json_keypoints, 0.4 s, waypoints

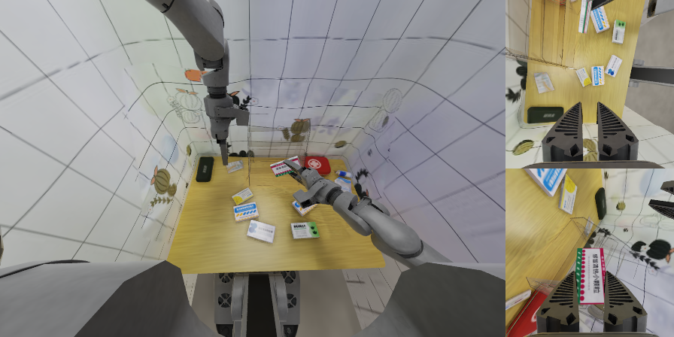R 450 -141 223, 81 38 -44, 24 47 85, 69. L 434 141 305, -22 4 -98, -97 -15 21, 36. Base. Head 0 53. Camera 53 25 745, 60 1 -80, 1 -100 0
{"right": {"points": [352.7, -186.2, 275.7, 439.9, -161.4, 185.5, 460.9, -119.6, 260.9]}, "left": {"points": [460.2, 136.3, 421.6, 407.0, 136.5, 310.4, 461.1, 144.8, 298.7]}, "base": [0.0, 0.0, 0.000], "head": [0.000, 0.928]}

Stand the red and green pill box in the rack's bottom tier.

{"right": {"points": [363.4, -204.6, 303.8, 458.5, -177.1, 223.6, 462.2, -124.9, 291.9]}, "left": {"points": [460.2, 136.2, 421.5, 406.9, 136.4, 310.4, 461.3, 144.8, 298.6]}}
